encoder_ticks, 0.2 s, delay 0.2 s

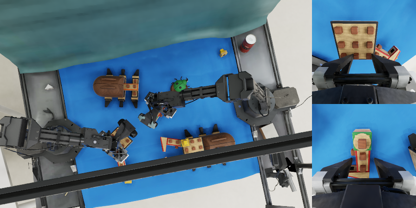R joints -11 28 3 1 56 -47, 70 -19 22, 1 0 -100, 71 71 1, 56. L joints -16 -12 40 -5 60 -49, -87 217 107, -3 1 -100, -81 -59 2, 45. Camera -193 47 1399, 20 -3 -98, -18 -98 0
1927,2367,2077,2055,2683,1511,56,1867,1916,2503,1994,2729,1485,45

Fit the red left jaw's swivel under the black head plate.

1928,2362,2077,2055,2685,1510,14,1867,1916,2503,1994,2729,1485,0
